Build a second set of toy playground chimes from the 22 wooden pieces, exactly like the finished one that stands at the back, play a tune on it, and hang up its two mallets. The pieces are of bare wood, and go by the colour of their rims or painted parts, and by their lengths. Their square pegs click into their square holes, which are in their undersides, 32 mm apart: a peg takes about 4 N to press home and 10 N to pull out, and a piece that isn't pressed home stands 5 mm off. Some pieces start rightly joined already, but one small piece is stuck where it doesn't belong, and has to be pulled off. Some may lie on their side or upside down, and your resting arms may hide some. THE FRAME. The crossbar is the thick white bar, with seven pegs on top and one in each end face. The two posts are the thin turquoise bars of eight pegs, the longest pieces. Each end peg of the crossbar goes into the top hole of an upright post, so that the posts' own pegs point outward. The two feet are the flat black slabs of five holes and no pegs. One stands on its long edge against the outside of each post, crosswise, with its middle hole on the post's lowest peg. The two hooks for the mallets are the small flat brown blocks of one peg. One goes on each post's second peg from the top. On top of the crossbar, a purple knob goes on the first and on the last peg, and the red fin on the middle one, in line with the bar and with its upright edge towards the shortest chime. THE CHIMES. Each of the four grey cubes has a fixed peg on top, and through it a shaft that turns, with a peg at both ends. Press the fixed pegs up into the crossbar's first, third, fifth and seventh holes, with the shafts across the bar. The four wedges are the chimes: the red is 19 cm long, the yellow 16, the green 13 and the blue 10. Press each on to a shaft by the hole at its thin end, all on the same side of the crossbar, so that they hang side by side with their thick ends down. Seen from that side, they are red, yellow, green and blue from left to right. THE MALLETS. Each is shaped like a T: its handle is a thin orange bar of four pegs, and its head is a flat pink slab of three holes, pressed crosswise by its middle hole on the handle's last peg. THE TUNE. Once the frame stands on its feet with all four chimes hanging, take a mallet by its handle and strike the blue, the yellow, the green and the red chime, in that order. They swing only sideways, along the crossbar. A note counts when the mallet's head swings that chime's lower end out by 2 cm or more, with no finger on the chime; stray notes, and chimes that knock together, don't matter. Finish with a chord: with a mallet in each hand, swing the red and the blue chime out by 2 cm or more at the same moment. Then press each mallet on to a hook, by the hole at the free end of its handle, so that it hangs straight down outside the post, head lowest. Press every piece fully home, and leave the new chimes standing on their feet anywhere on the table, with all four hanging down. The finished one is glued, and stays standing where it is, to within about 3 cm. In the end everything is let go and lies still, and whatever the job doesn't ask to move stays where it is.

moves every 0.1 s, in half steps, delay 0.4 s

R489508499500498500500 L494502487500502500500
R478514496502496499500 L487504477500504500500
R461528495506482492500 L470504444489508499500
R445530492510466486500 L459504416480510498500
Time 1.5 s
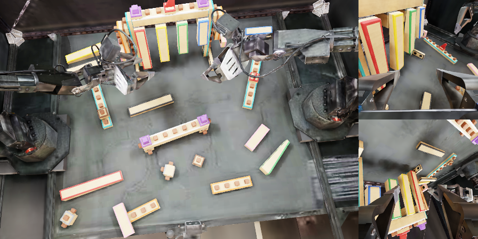C571 R520674353433573514449467421064 L475684360581532549443522579064

R426540490512450479500 L447510391459506496500
R412546492516442476500 L439514377443504497500
R399560492516436472500 L434518370435504499500
R390566488516432470500 L431522371438506502500
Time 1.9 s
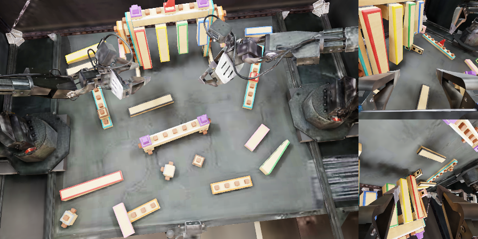C571 R517680352436576510453472416064 L471686355582535546444525579064

R393570487518432469500 L431524371443510505500
R397570486518432471500 L431524371445512506500
R412562485516440476500 L431526371447516512500
R423556482512448479500 L430528369448522516500
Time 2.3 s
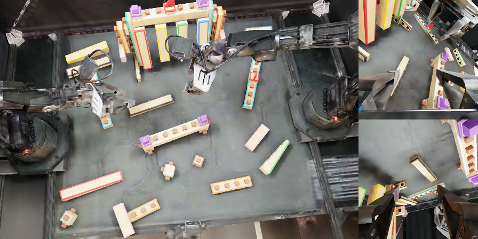C571 R501691350450586496486487402064 L461689334583546531447554565064

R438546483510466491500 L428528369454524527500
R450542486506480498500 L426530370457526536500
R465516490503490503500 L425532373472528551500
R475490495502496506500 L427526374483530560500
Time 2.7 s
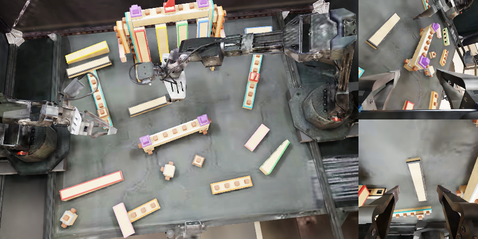C571 R485707348471595489523495403064 L449693312583555507449572547064

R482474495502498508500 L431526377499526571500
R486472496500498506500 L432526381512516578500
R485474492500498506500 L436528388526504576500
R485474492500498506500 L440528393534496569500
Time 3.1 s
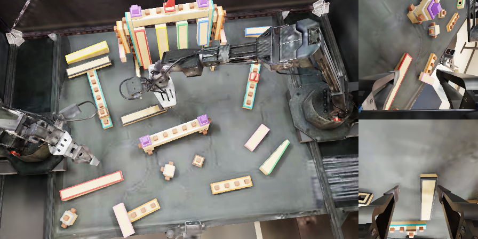C571 R479717347479597488534496406064 L436700289566572479436569535064

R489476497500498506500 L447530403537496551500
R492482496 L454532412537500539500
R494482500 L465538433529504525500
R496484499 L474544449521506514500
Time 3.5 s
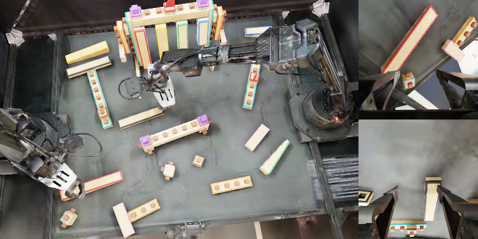C571 R478717347478597489534497406064 L423706269525595481415531543064

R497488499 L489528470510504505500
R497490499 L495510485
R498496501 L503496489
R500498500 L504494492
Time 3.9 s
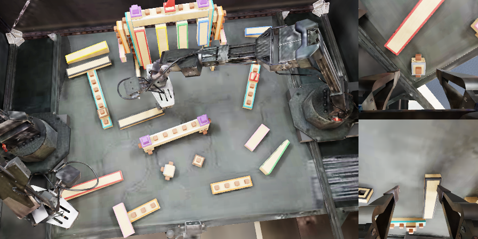C571 R477716346477597488535497406064 L415713256502600501412501547064

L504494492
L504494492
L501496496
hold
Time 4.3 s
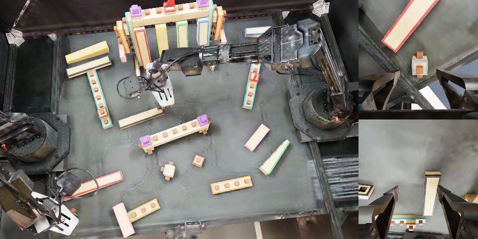C571 R477714346476596488535497406064 L414716254500600504412498548064

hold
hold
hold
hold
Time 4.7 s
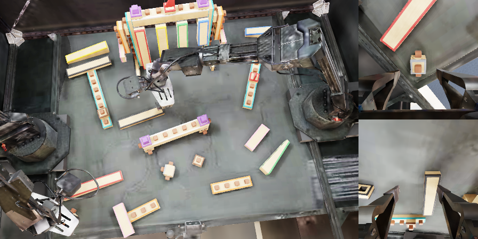C571 R477714346476596488535497406064 L415716253500600504412498548064

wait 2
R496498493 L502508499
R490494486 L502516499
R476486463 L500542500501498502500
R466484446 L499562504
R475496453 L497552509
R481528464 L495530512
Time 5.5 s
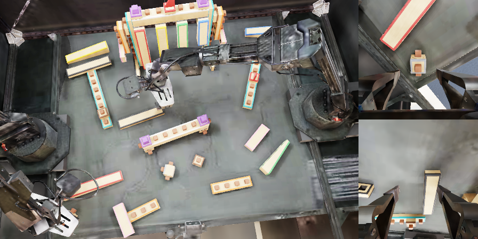C571 R476713345475596488535498406064 L415716252501600504412499548064

R480542477 L493514513
R488544487500502494500 L493510513
R493540492 L493508513
R497540497 L497506509
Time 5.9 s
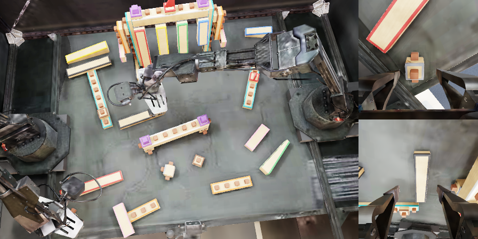C571 R471708337474596488536498407064 L415723251501600503412499547064

R497544499 L498504507
R498544501 L501502504
R496540499
R497538499
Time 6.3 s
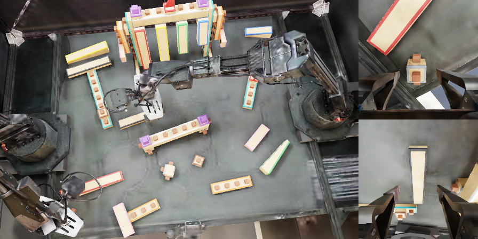C571 R468712335474596488536498407064 L415724252500600504412498547064

R498538501
R497536499
R499536498
R501532497
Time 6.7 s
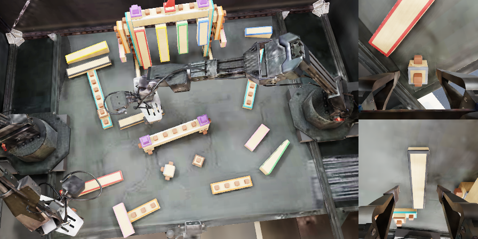C571 R467716335475596488536498407064 L414724253500600504412498547064

R502526499501502497487 L500498500500500500488
R502522499501502497487 L500500500500498500488
R504522499501500496492 L500498500499498498492
R504522501
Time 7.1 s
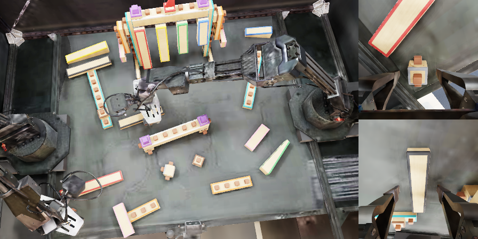C571 R467719335475596488536498407064 L415724253500600504412498547064

R504520501
R504514501
R503506501
R500504500500500500488 L499498498500502500488
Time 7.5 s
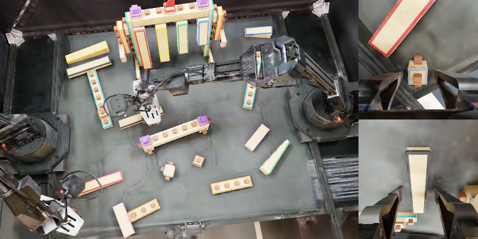C571 R466720334474596489535498406052 L415724253500600504412498547052

R500502500500500500488 L497500499500502500488
R500502500500500500493 L499500498498500501493
hold
hold
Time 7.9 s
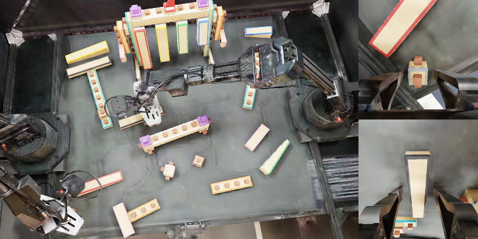C571 R467722334476596489535498407049 L415724253500600504411498546050

hold
R500500500500500500460 L500500500500502500460
R501502502500502500460 L500500500500500500460
R500502500500500500470 L500500500500500500471
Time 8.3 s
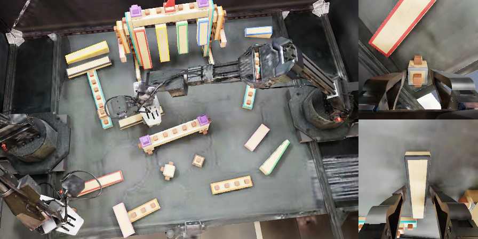C571 R467722334476596489535498407040 L415724253500600504411498546041

R501500502500502500470 L500500500500500500471
R503500501500500500470 L500500500500500500471
hold
hold
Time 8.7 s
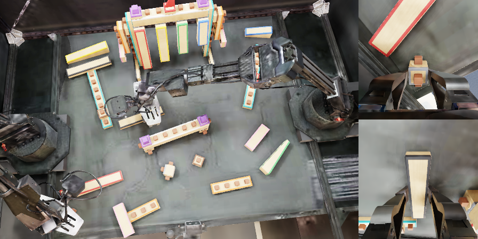C571 R467722335476596489535498406031 L415724253500600504412498547031

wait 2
R502474499 L500478500
R504446501 L500456500
R522418510500508500490 L514438517500490500490
R533394517499514504490 L528428529499480498490
R564392530499518504490 L552434561499470498490
R590402539501518504490 L566444584499468498490
R612416551501520504490 L577460606499468498490
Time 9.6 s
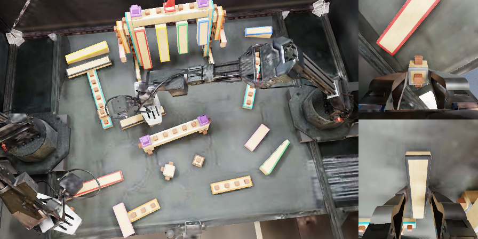C571 R468720334478597489535497406031 L414720254499600505412497547031

R622426556501520504490 L577476621500470500490
R630442554501518502490 L577490627501470502490
R634452555501518502490 L578496629503472501490
R637464556500518500490 L576502629503472501490
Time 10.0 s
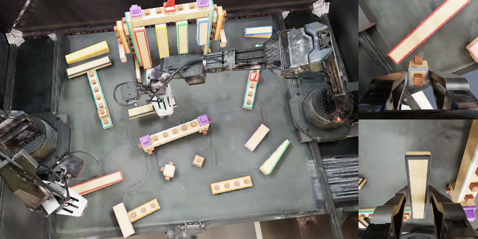C571 R480705338476597491526497404031 L422709265500600503406499533031

R637472556500518500490 L579506626502474499490
R639482557500516500490 L585510625500474500490
R637488558500514500490 L587512624500474500490
R636494560500516500490 L587516626499474498490
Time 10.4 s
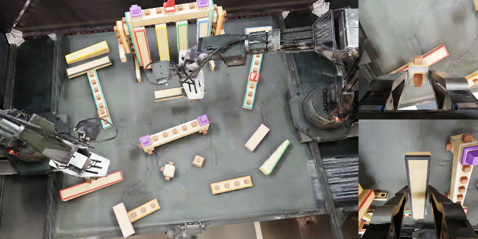C571 R503695347474597494516498401031 L435707287499600503401498517031

R636502560499516498490 L587520626499474498490
R636508560499516496490 L586524622501472497490
R635514563497518497490 L580528616501472497490
R633524570497518497490 L571532601501472497490
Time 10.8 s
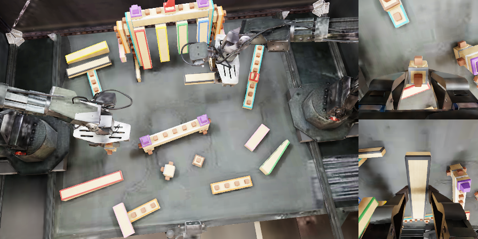C571 R527690356473596497508499400031 L447709309497600503400497502031

R631530572497520497490 L564534591501472497490
R621540580494522495490 L547534565501476497490
R611548583495524497490 L534534542501480497490
R587562586493524498490 L522532523501490497490
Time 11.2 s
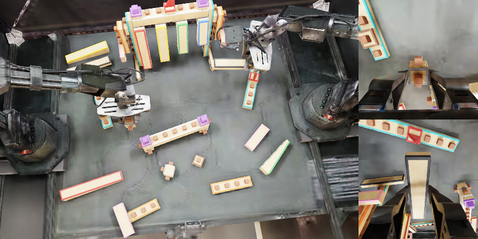C571 R550690367472596500500500400031 L459715328496600502401497486031

R565572587493524498490 L517530514501496496490
R528576577493520498490 L512518511
R504572568493516498490 L509506510
R490566547496510499490 L505502509
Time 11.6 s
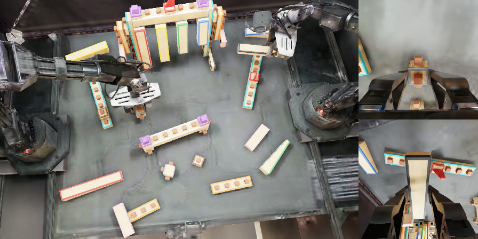C571 R571695382472596504488501401031 L465721338496600502404496474031

R490562535497508499490 L507504508
R495542518 L505502509
R498524507 L504504507
R501512502 L506504506
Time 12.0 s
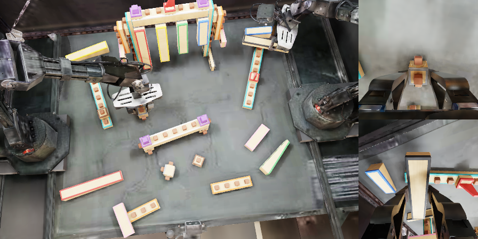C571 R576707395474596505478499403031 L466724338497600502404497473031

R500510500 L507502508
R500510500 L504502507
R500510500 L504504507
R501506502 L504504507
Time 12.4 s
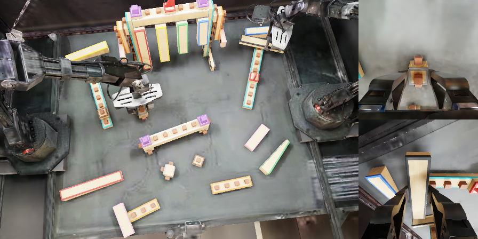C571 R575712398474596507475500403031 L466724338497600502404497473031

L506504506
L504504507
L506502506
L504502507
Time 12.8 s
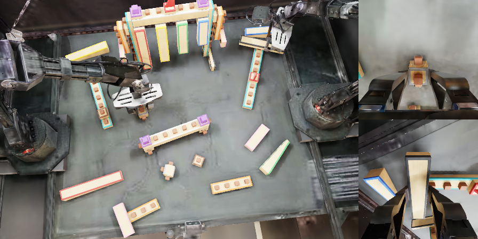C571 R575713398474596505475499403031 L466724338497600502404497473031

L504504507
R498506501 L505504509
R496512501501498502490 L504504507
R496510501 L504504507
R499510498 L504502507
R501508497 L506502506
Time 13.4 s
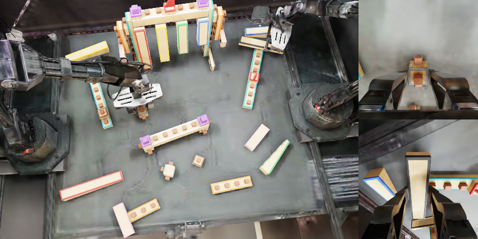C571 R575713398474597505475498403031 L466724338497600502404498473031

R503508495 L504504507
R502508493 L504504507
R504506492 L504502507
R504506492 L504502507
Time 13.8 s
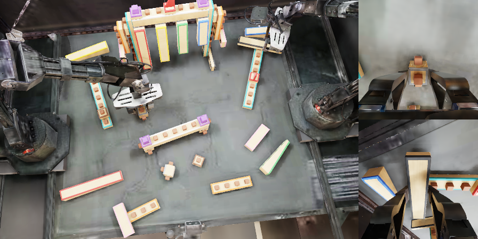C571 R574714399473596506476499403031 L466724338497600502404498473031

R504506492 L504504507
R504506492 L506504506
R504506492 L506502506
R505504494 L504502507
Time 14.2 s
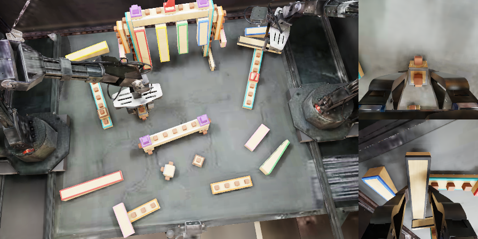C571 R574714399473596506476499403031 L466724338497600502404498473031

R503504495 L504502507
R500504500 L506502506
R500504500 L504504507
R500506500 L504504507
R500506500 L504502507
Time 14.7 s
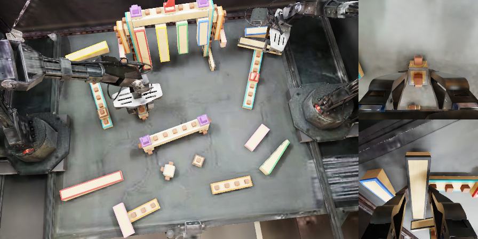C571 R574715398473596505476499403031 L466724338497600502404498473031

R499510498 L504502507
R500506500 L504502507
R500506500 L506502506
R500506500 L504504507
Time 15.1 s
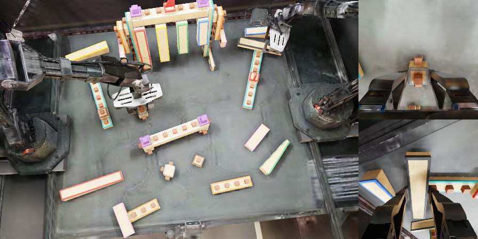C571 R574716398473596505476499403031 L466724338497600502404498473031

R501506497 L504502507
R501504497 L504502507
R501506496 L504502507
R503506495 L504504507
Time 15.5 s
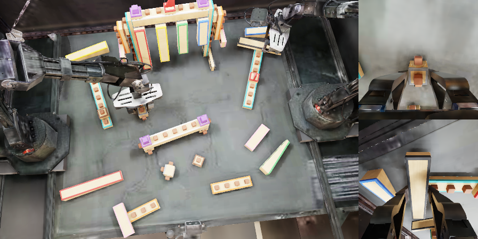C571 R574716399473596506476499403031 L466724338497600502404498473031

R503506495 L504502507
R501506497 L504504507
R503506495 L504504507
R501506497 L504502507
R501500497 L504502507
R502496499 L504502507
R502492499 L504502507
R502488499 L504504507
R504490501 L504502507
R508494504499502498490 L506502506
R506496506 L506502506
R502500506 L504502507
R502500506 L504504507
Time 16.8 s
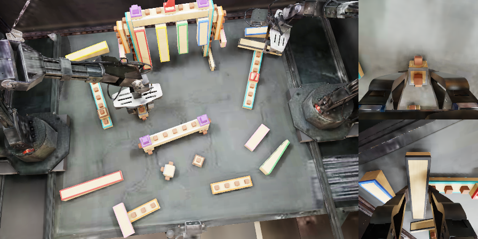C571 R574716398474596504476498403031 L466724338497600502404498473031

R502500506 L504502507
R502500506 L504504505
R502498506 L504504507
R502500506 L504502507
